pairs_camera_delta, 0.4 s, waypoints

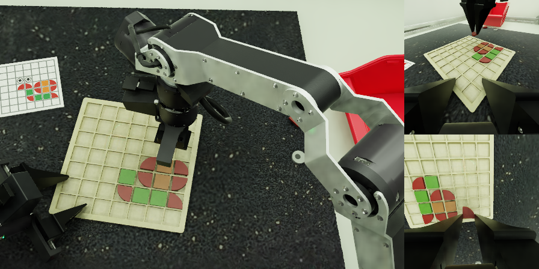R -39 0 715, -5 40 91, 23 -89 40, 23. L -208 93 690, 58 -17 80, 59 77 -26, 53. Camera 691, 10 -44 -89

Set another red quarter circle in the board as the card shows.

R: position x=-62 y=+17 z=-5 rotation rx=+0.7 ry=-0.2 rz=-2.9 grip=-7 | L: position x=-13 y=+24 z=+12 rotation rx=-5.7 ry=-3.8 rz=-0.3 grip=-1
